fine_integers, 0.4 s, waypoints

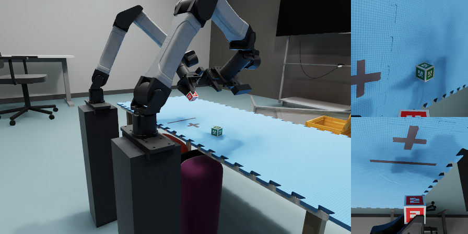R 377 -53 213, -14 69 -71, -99 -17 3, 74. L 347 19 152, 11 -69 -72, 15 -70 69, 29. Camera -232 -749 312, 53 81 -27, 84 -55 1
37719,-5284,21337,-19258,16431,8211,7378,34719,1918,15206,23639,2259,584,2921

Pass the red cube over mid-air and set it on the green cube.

35754,315,14722,-19350,16381,8133,7317,34782,1898,15263,23633,2220,620,0
